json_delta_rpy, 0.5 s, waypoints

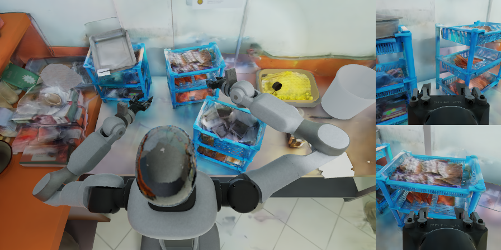R 617 -169 315, 76 32 -57, 38 -93 -1, 55. L 577 169 231, 87 -38 -32, -40 -92 0, 55. Camera -182 -44 1193, 51 0 -86, 0 -100 0

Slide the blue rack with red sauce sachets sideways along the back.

{"right": {"position": {"x": 54.4, "y": -78.6, "z": -52.8}, "rotation": {"roll": -1.2, "pitch": 2.0, "yaw": -4.0}, "grip": 0.55}, "left": {"position": {"x": 25.5, "y": -108.5, "z": 4.6}, "rotation": {"roll": -0.4, "pitch": -1.3, "yaw": -6.4}, "grip": 0.55}}
